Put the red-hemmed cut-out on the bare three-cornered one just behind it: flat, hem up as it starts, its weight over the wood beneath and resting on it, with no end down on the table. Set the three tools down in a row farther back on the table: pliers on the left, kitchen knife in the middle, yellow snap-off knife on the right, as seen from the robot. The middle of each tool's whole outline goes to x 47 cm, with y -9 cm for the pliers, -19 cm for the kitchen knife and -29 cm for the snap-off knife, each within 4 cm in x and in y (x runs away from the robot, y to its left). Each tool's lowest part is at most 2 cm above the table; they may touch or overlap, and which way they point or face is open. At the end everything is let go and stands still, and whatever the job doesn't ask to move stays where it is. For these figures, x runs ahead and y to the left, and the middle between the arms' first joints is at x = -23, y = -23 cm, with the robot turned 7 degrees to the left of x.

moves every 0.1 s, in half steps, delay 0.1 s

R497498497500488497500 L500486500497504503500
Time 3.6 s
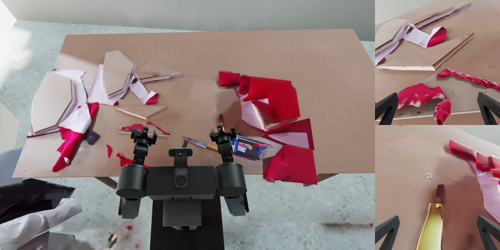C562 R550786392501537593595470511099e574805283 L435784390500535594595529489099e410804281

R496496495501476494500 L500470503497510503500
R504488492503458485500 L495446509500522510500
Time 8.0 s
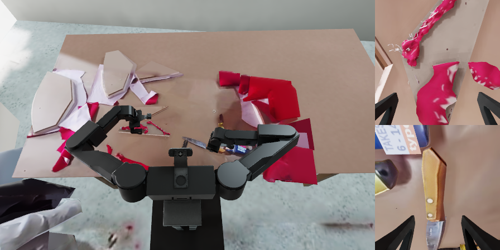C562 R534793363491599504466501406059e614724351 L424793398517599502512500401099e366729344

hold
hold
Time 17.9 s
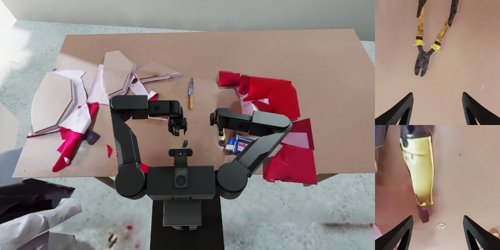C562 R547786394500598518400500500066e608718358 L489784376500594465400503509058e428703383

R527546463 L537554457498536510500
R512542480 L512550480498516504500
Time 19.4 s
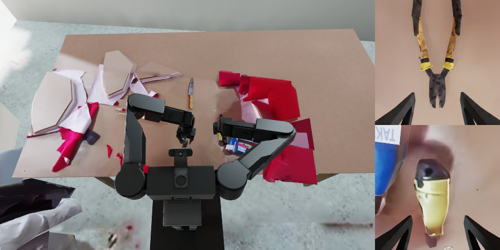C562 R550794389500598517400500500066e611722355 L494794371490593464403499525056e440705385

R500496503
hold
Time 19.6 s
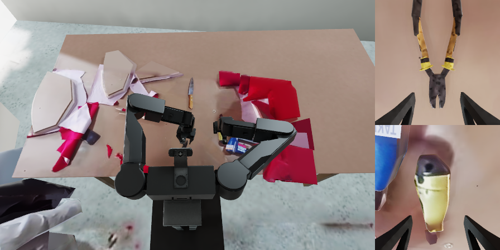C562 R550794389500598518400500500066e611722355 L494794371490593464403499525056e440705385

hold
hold
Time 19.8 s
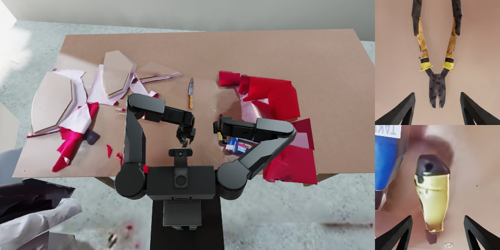C562 R550794389500598518400500500066e611722355 L494794371490593464403499525056e440705385

R504504499 L499502496
R510506502 L498504491
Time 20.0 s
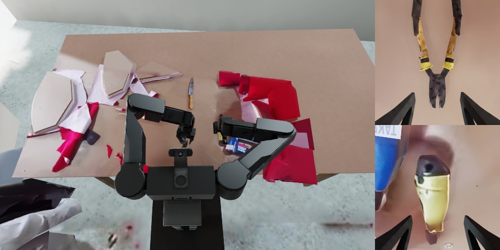C562 R550794389499598518400499499066e612722355 L494794371490593464403499525056e440706385

R511512501 L500510490
R510518502 L499516493
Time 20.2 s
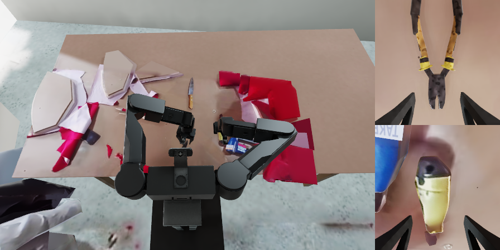C562 R551795389499598518400499499066e612722354 L494795370490593465403499525056e440707385

R506528501 L499522493
R503536497 L499526496
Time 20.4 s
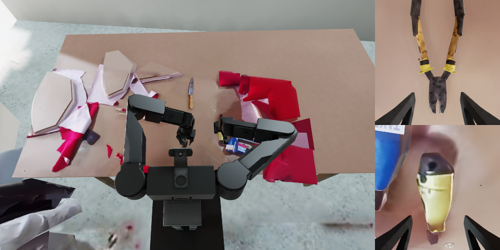C562 R551795390499598519400499499066e612722354 L494797370490593464403500525056e441708385

R502538493 L497524497
R501532494 L497518500
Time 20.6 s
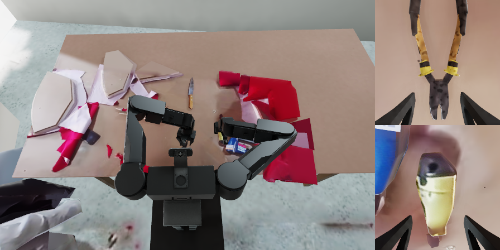C562 R551798390499598518400499500066e612724354 L494799369490593464403499525056e441710385

R500522497 L498512501
R499520496 L498510501
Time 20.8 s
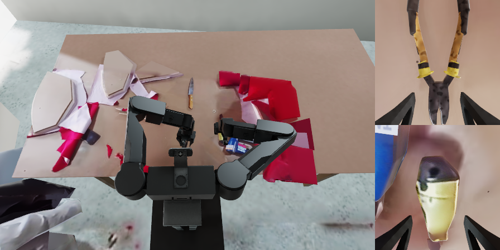C562 R552799390499598518400499500066e612724354 L494800369490593464403500525056e441711385

R499518496 L497508500
R499518496 L497506500
